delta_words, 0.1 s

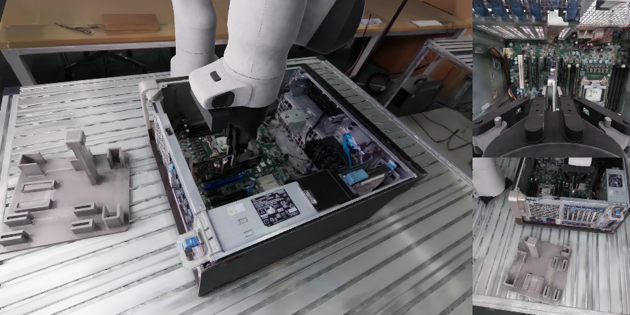R 50 365 321, 0 100 1, -42 -1 91, 15. Camera 492, 11 75 65, 99 -15 0

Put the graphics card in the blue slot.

R down 7 near 1 tipaway 0 close 15
